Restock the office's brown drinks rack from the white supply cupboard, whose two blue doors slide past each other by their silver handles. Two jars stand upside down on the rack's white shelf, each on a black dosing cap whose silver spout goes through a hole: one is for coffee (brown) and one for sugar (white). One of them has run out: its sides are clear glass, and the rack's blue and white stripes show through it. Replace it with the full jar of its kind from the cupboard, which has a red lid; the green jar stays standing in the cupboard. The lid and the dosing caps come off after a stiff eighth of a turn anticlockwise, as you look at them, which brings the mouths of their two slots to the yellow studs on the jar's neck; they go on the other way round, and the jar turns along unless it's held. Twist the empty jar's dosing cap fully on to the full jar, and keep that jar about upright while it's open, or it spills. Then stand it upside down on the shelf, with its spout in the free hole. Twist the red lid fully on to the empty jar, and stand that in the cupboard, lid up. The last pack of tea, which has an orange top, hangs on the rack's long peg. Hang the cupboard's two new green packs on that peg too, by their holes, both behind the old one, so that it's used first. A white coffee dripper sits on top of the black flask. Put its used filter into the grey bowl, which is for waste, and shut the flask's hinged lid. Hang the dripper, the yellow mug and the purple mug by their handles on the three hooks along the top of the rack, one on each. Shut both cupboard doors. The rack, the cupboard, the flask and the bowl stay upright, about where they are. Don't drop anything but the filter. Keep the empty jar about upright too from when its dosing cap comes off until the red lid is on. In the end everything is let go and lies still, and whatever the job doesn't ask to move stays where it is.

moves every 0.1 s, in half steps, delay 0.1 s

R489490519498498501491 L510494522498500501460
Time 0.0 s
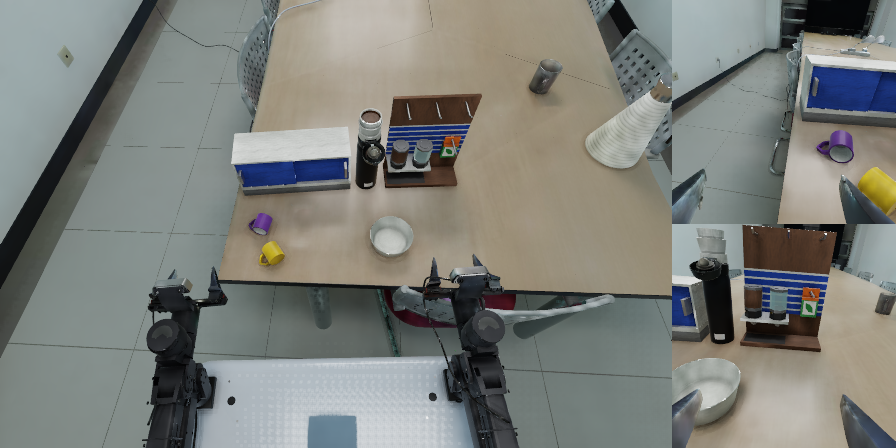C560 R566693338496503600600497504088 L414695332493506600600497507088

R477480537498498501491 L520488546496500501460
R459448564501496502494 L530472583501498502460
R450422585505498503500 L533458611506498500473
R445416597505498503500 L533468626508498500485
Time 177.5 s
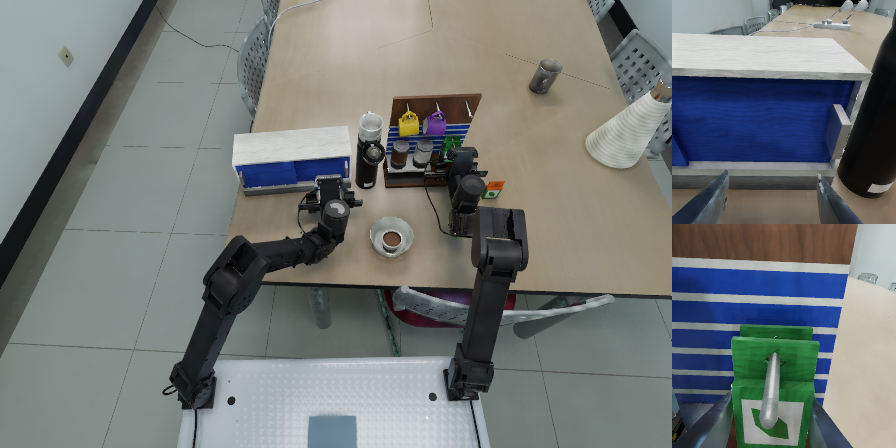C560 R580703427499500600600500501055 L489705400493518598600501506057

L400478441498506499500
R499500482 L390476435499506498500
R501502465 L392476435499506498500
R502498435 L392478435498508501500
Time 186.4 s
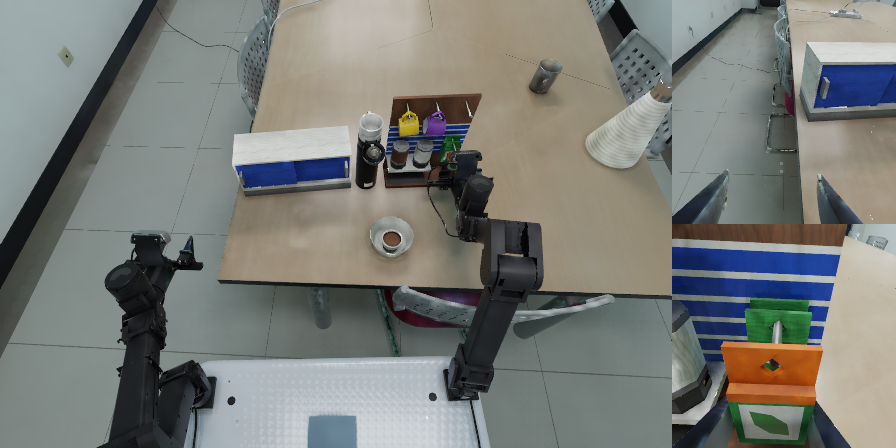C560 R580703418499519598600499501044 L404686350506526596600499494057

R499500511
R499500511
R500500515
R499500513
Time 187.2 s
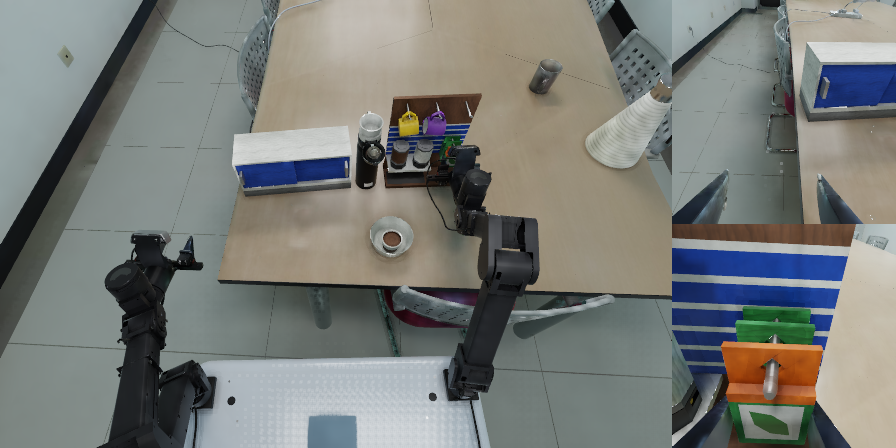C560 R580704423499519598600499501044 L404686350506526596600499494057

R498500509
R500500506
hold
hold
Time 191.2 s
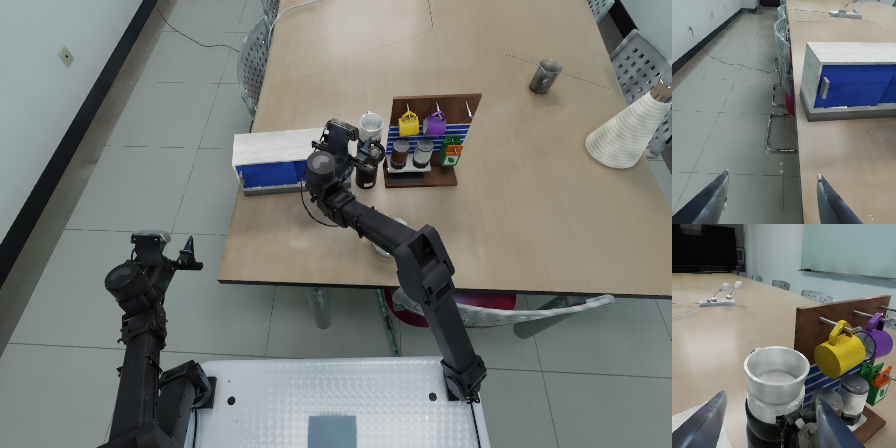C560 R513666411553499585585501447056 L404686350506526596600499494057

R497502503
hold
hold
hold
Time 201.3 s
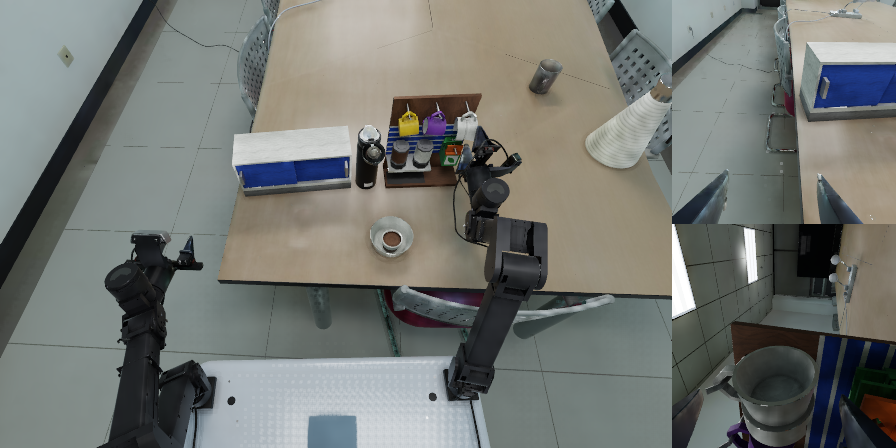C560 R585677414499478598499598522087 L404686350506526596600499494057

R457510429499504471500
R421512450493508450500
R394512465491512432500
R391520470487516425500
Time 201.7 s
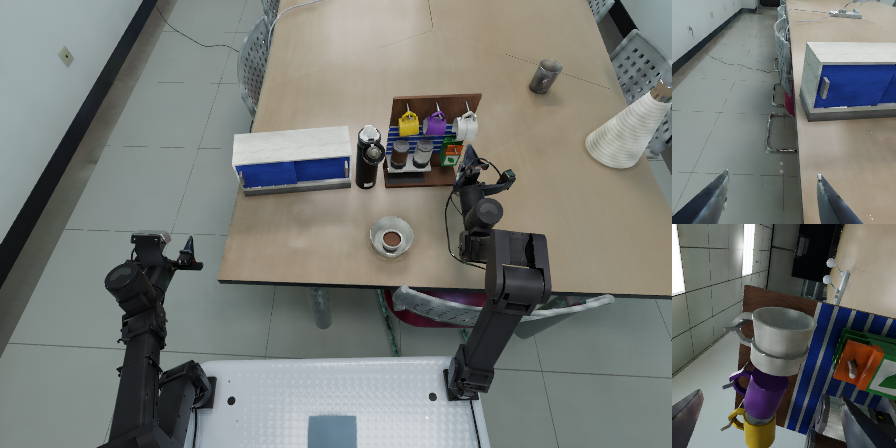C560 R574680403497481598524595519087 L404686350506526596600499494057

R395526471484520422500
R395526471484520422500
R395528471484520422500
R397528471484520422500
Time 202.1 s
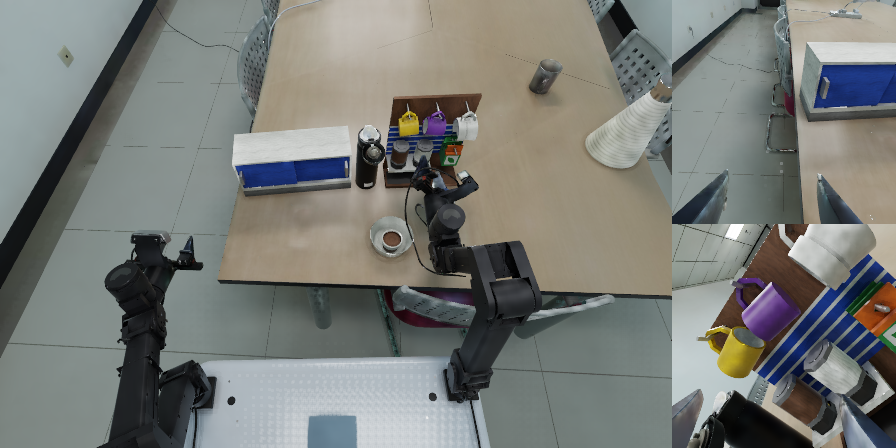C560 R552684398500491600567574506087 L404686350506526596600499494057

R399526470484520422500
R399524470484520422500
R400524472486520421500
R399530470483520420500
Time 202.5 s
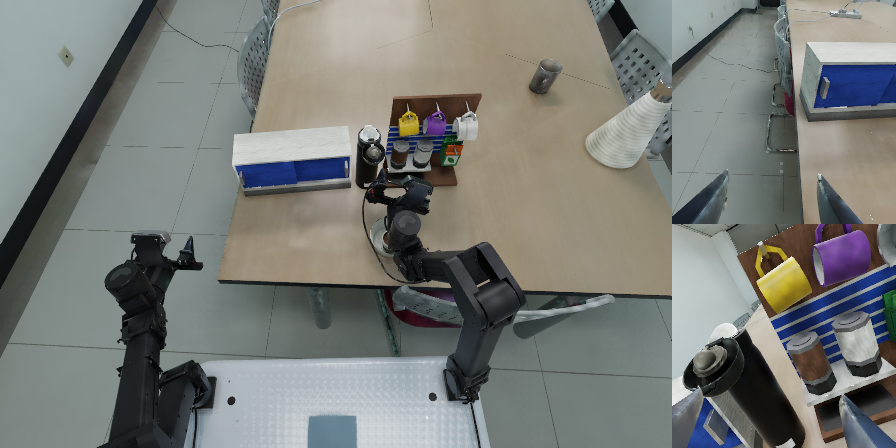C560 R531688392508497600594535494087 L404686350506526596600499494057

R419526475485518434500
R440518483489514449500
R473512491492508471500
R495506495496504486500
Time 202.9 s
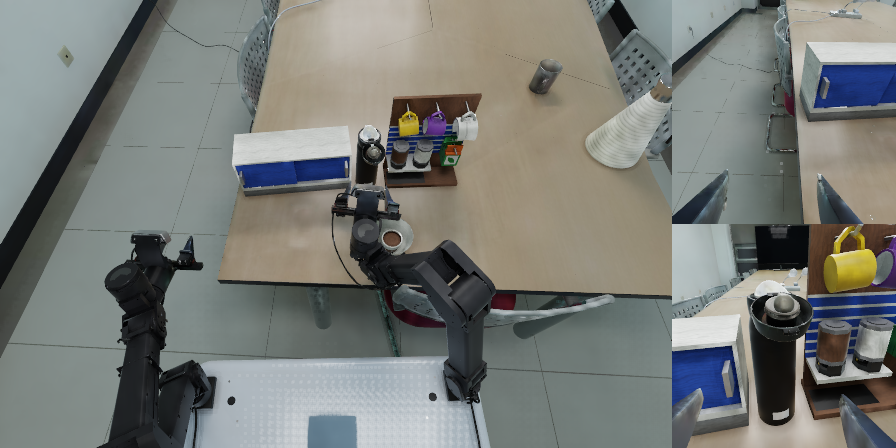C560 R518691389515500599599501485087 L404686350506526596600499494057

R502502499
R502502499
hold
hold
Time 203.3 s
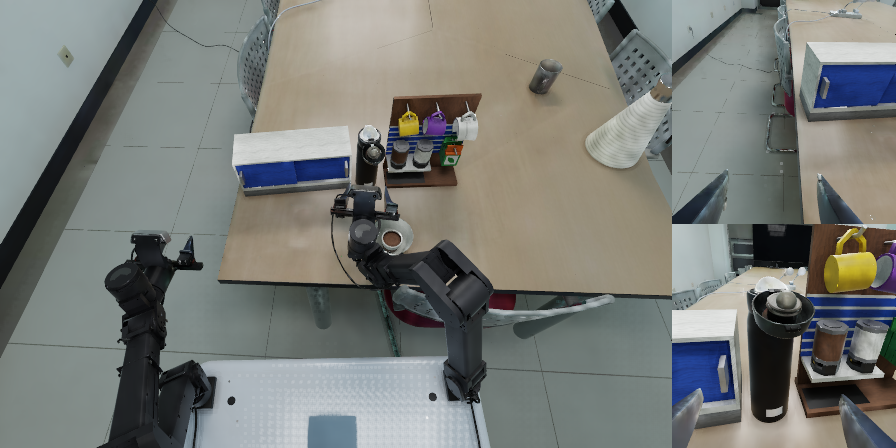C560 R518691389516500599599499484087 L404686350506526596600499494057

hold
hold
hold
R503500510500500500460
R505500519500500500460
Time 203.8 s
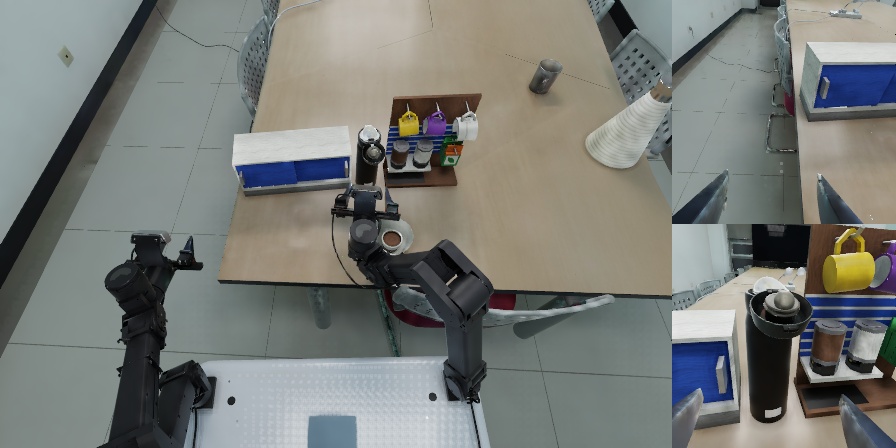C560 R519691389516500599599499484075 L404686350506526596600499494057

R506496538501500502460
R507496550498500501460
R506498554498498501460
R503500553498498501472
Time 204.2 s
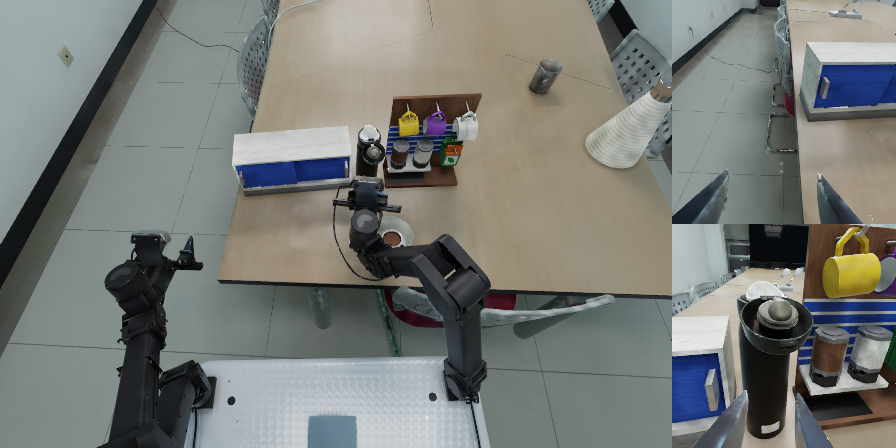C560 R521691397517500598598500483010 L404686350506526596600499494057

R504498555500498500491
R504494557
R502494547
R499494535
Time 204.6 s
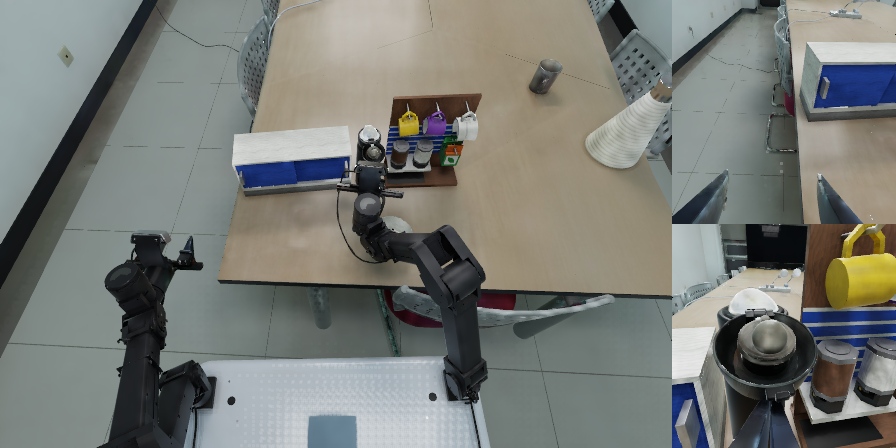C560 R523690407518500598598500482000 L404686350506526596600499494057

R496490509496496501500
R497482490494496502500
R498462476490496503500
R497446472486498504500
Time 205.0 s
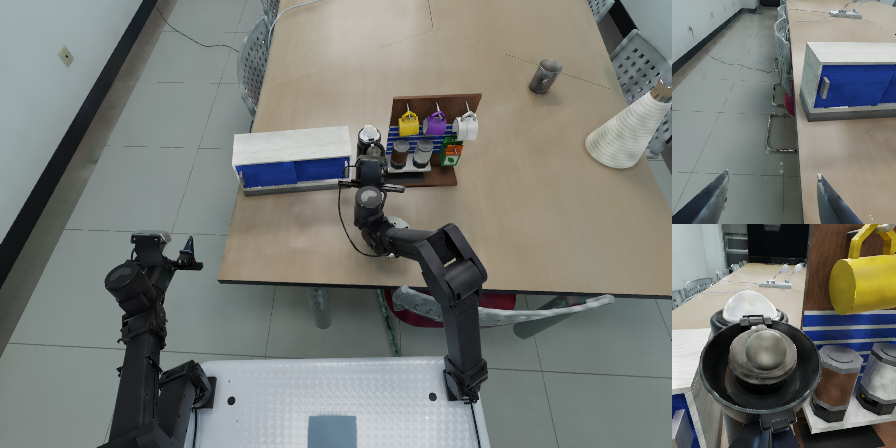C560 R524688407517504598598499483000 L404686350506526596600499494057

R497436480485498504500
R497438490485500504500
R499440504485500504500
R498442515483500505500
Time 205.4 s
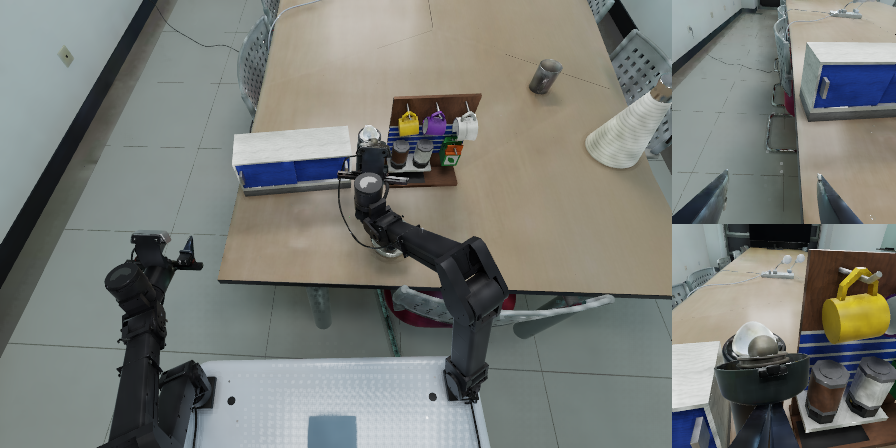C560 R523677406517513598599499483000 L404686350506526596600499494057

R497448530479500506500
R495456538472498505500
R496478549468498504500
R495500551466498503500
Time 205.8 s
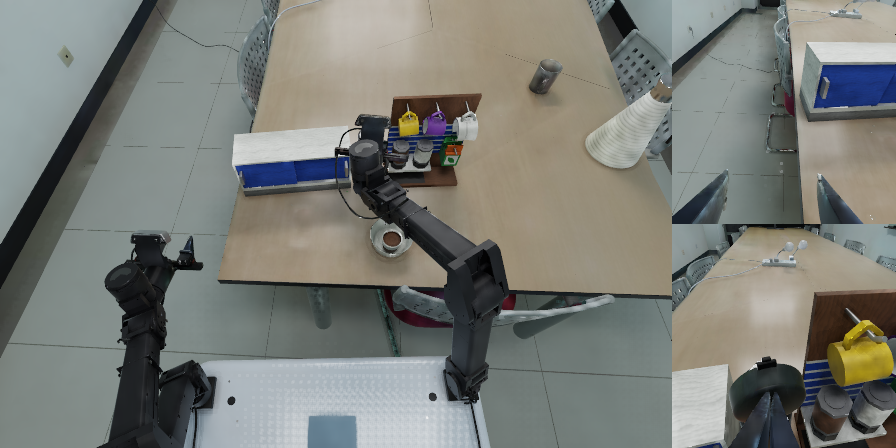C560 R521665413516526595599501483000 L404686350506526596600499494057

R495520551468498502500
R495526551472498503500
R495536545476498504500
R497542536478498504500
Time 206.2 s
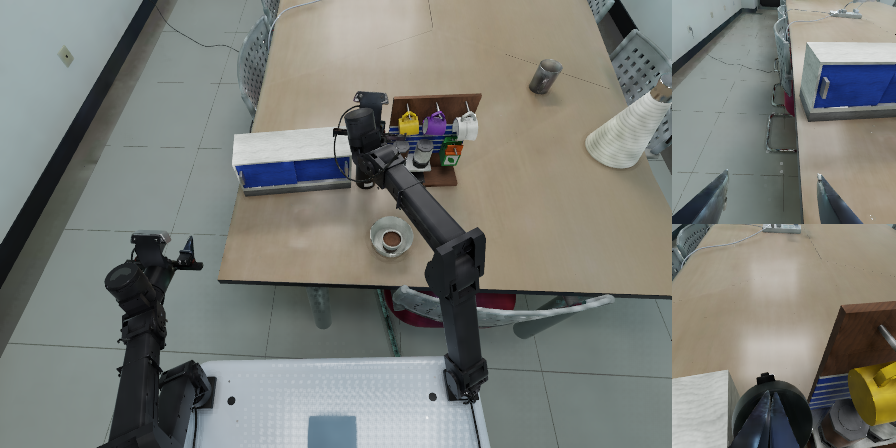C560 R520669424515541590599500484000 L404686350506526596600499494057

R499540519484500502500
R498534509490500501500
R497526505
R495522505497498503500
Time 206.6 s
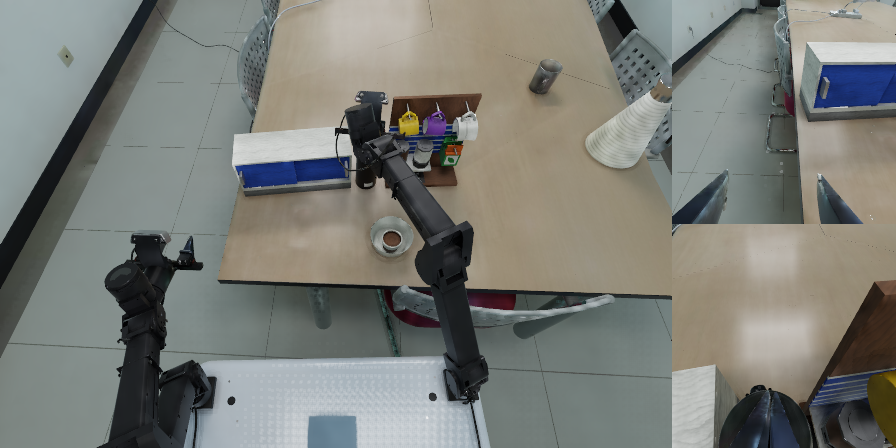C560 R521676427515548586599499483000 L404686350506526596600499494057

R497520505
R497524503
R496522499
R497522497492498500500
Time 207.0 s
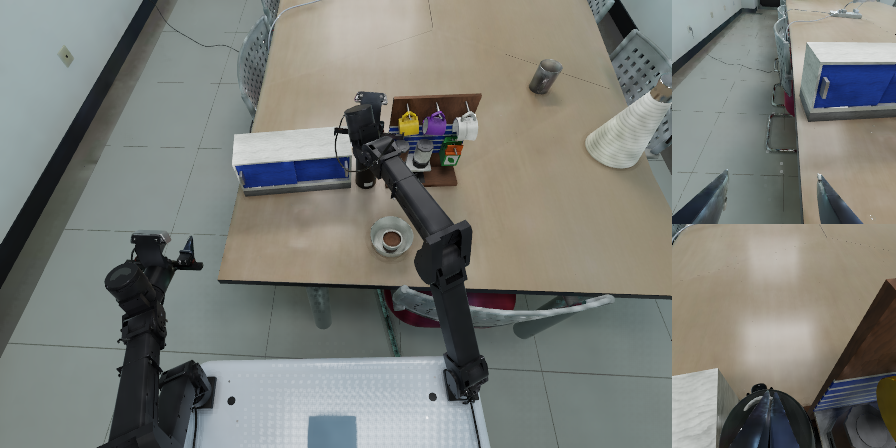C560 R521676429515546588599501483000 L404686350506526596600499494057

R498506494492498500500
R498492492492498500500
R498478492494498500500
R498466494
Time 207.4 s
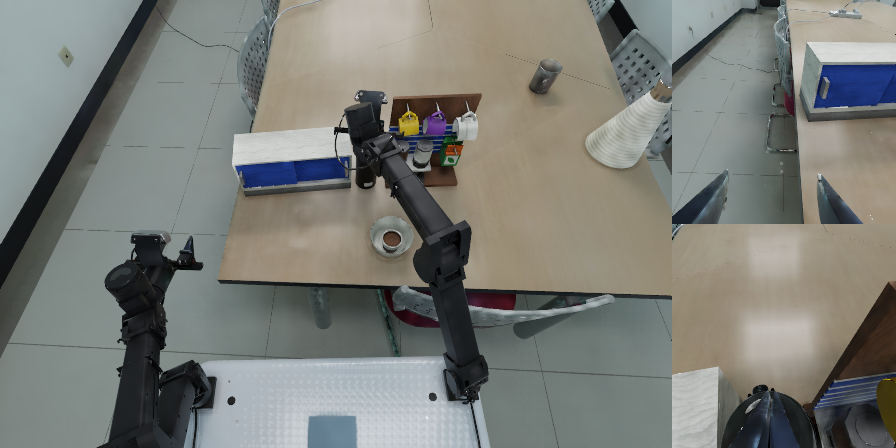C560 R521675428514549586599500484000 L404686350506526596600499494057

R496458470
R492456446
R492464454
R498470478
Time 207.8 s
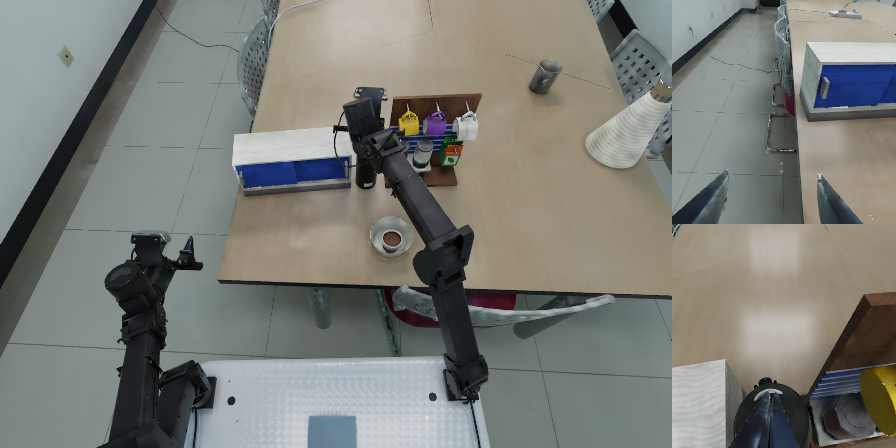C560 R519668422513550586599500485000 L404686350506526596600499494057

R504490493
R505496497
R505492497
R505492497
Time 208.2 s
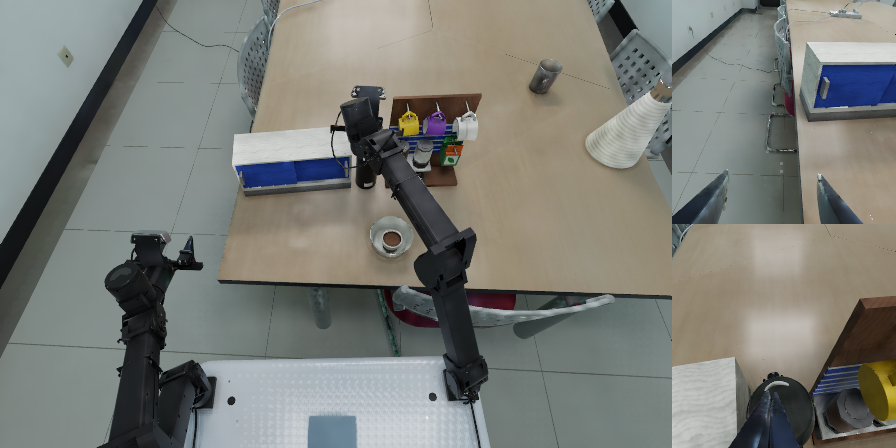C560 R519668422513550586599499485000 L404686350506526596600499494057

R503492497
R501492498
R502494499
R502494499
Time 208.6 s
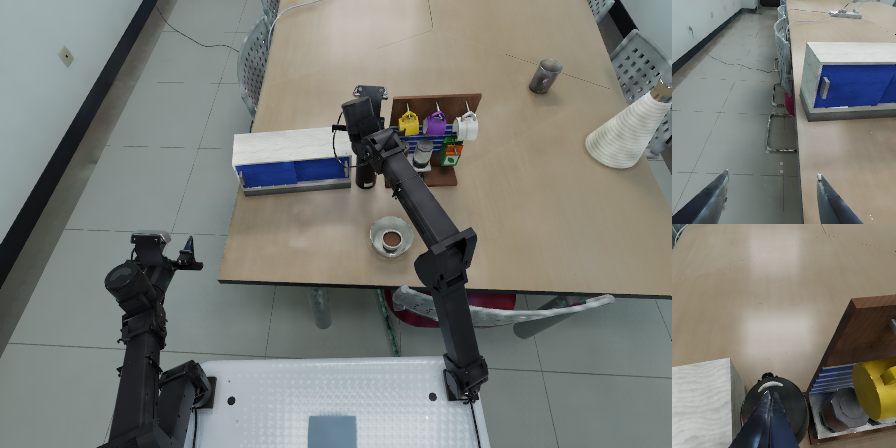C560 R520668422514550585599499484000 L404686350506526596600499494057

R502494499
hold
hold
hold
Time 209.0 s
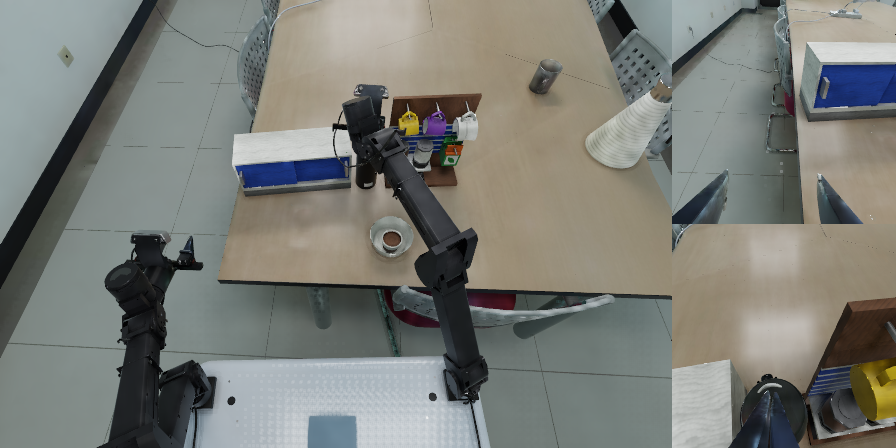C560 R520667422514550586599500484000 L404686350506526596600499494057

hold
R511504479502496499540
R524506457504492499540
R541500427511486501540
R553496410515482502531
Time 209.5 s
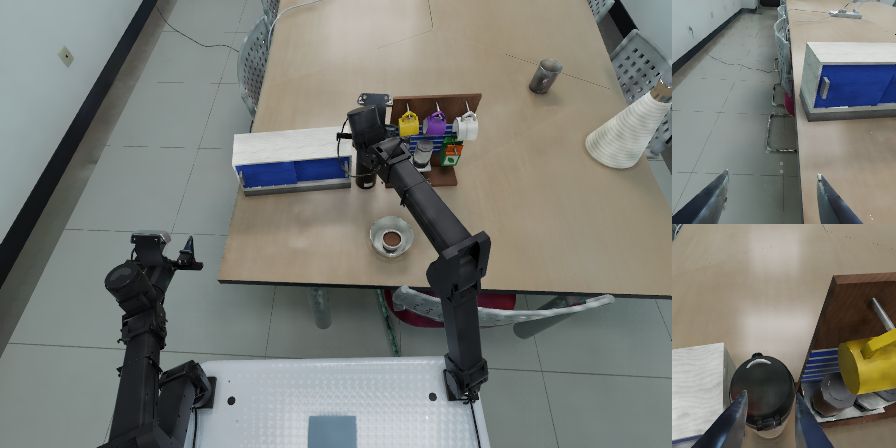C560 R524669412511549586599499488043 L404686350506526596600499494057

R563498399517478502518
R559498400519476501508
R556502399516476500500
R556504399516476500500
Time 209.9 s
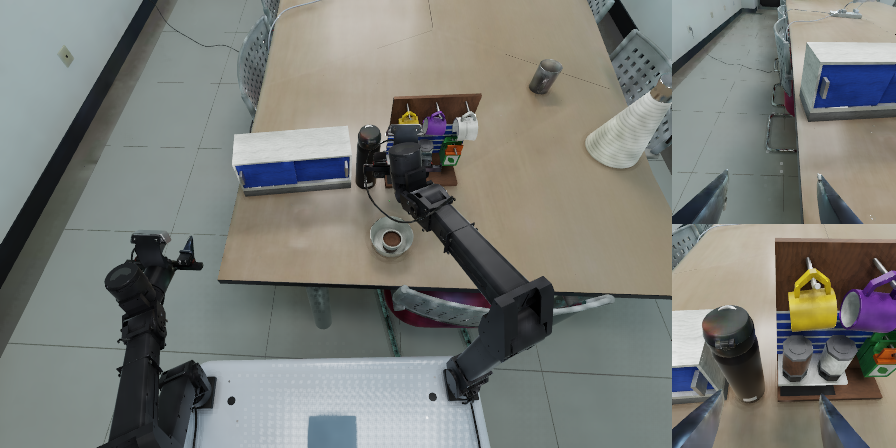C560 R539669391501541591600500499060 L404686350506526596600499494057

R558506396515476500500
R555506395514476498500
R542506415512478499500
R529508437508482498500
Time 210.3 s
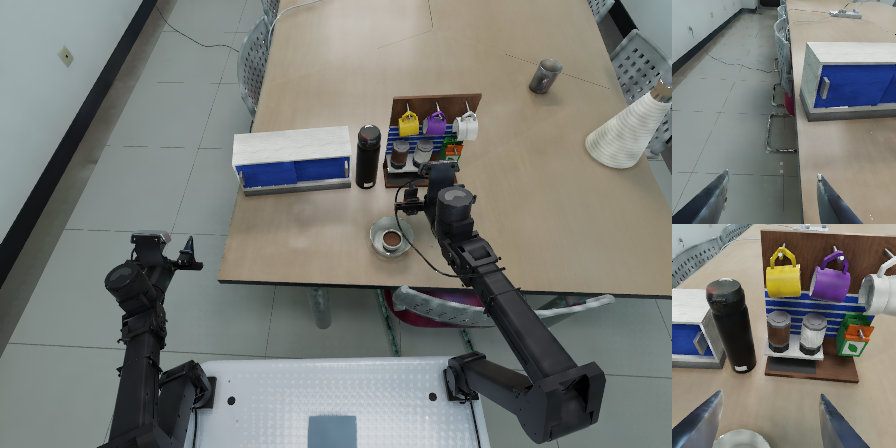C560 R551669371490533594599501510060 L404686350506526596600499494057

R509510471504488499500
R497510490499492498500
R492512502498494499500
R492510502
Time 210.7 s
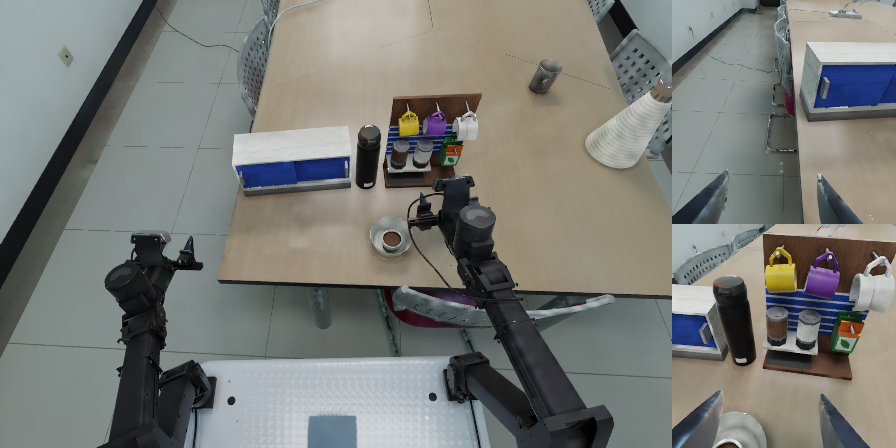C560 R553669367487531594599500514060 L404686350506526596600499494057

R492508502
R494508502
R497508503
R498506501
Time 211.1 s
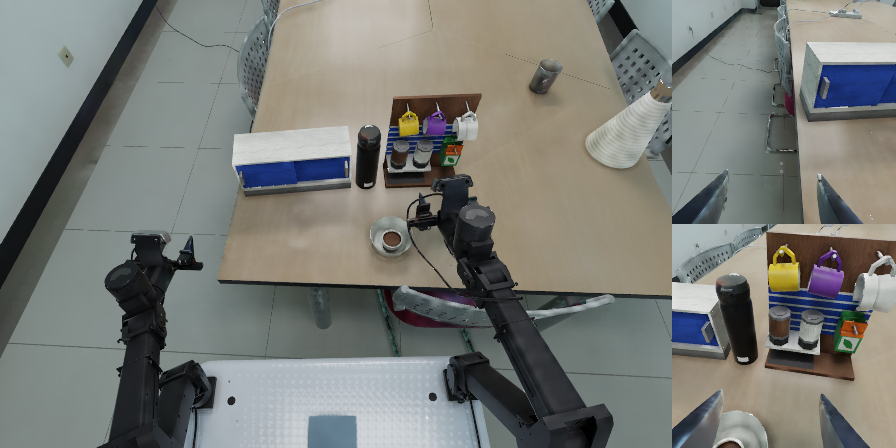C560 R553670367485531594599500515060 L404686350506526596600499494057

hold
hold
hold
hold
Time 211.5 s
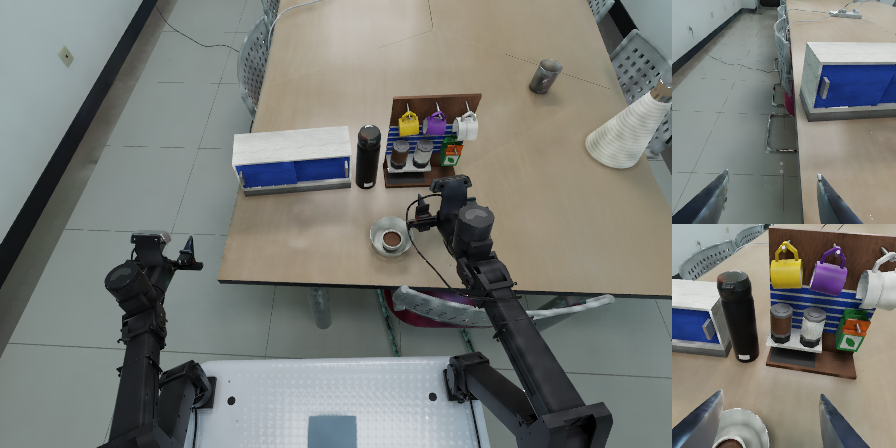C560 R553670367485532594599500516060 L404686350506526596600499494057

hold
hold
hold
hold
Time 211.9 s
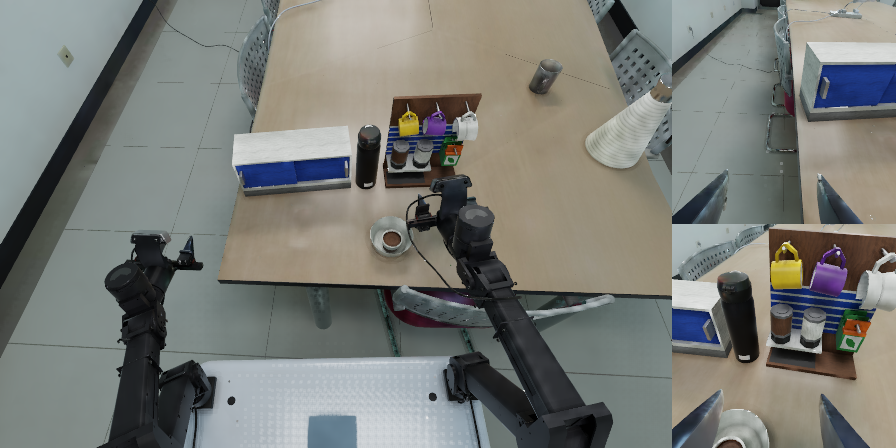C560 R552670367485532594599500516060 L404686350506526596600499494057

hold
hold
hold
hold
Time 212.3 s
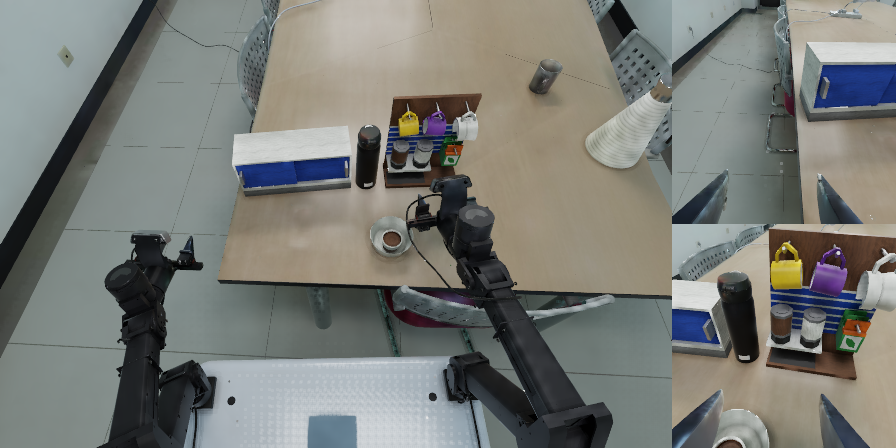C560 R552670367485532594599500516060 L404686350506526596600499494057

hold
hold
hold
hold
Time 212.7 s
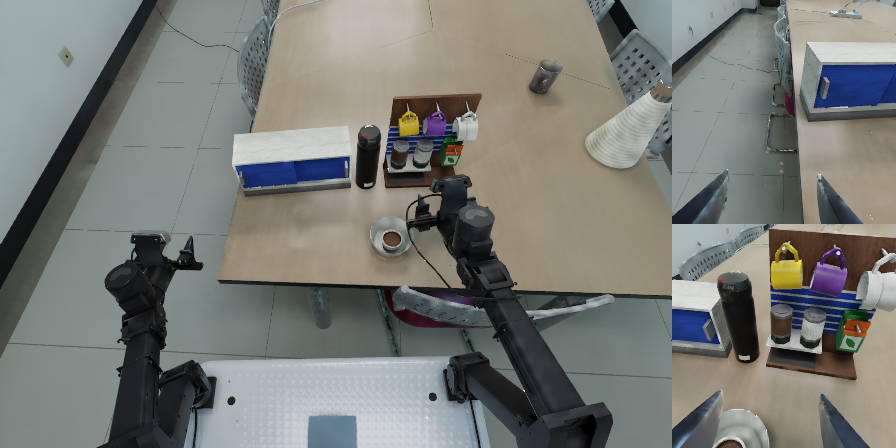C560 R552670367485532594599500516060 L404686350506526596600499494057

done
